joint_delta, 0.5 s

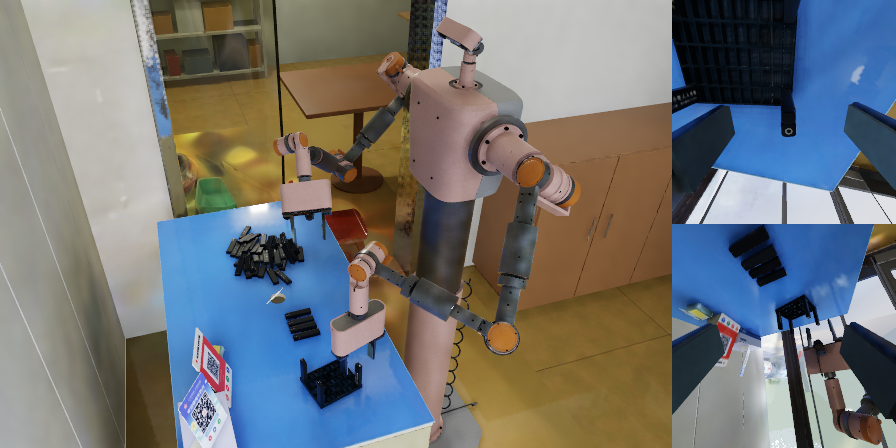R joints 138 -96 -109 -83 47 96 154, 469 26 230, 15 69 -70, -93 35 14, 78. L joints -123 -56 141 -106 -47 102 22, 459 387 90, -1 1 -100, -96 -28 1, 77. Camera 825 1243 1141, -28 -78 -56, -94 34 0

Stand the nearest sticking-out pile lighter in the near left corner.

R499499502500498501499500 L491502496491490513495501
